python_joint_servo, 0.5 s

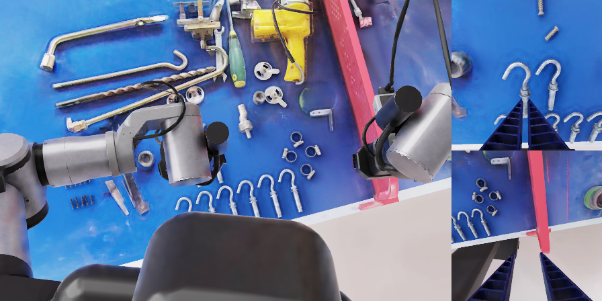R joints -49 -78 52 -123 -78 82 -43, 270 -276 174, 0 0 -100, 17 -98 0, 39. L joints -48 31 -66 -100 48 85 -4, 258 58 32, 0 0 -100, 33 -94 0, 9. Camera 134 -13 1162, 15 1 -99, 8 -100 0
right.servo_j([-0.855, -1.360, 0.904, -2.151, -1.361, 1.439, -0.748])
right.gripper.move(0.039)
left.servo_j([-0.839, 0.543, -1.156, -1.743, 0.840, 1.487, -0.075])
left.gripper.move(0.009)

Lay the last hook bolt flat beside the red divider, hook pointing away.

right.gripper.move(0.040)
left.servo_j([-0.827, 0.517, -1.174, -1.694, 0.815, 1.463, -0.078])
left.gripper.move(0.000)
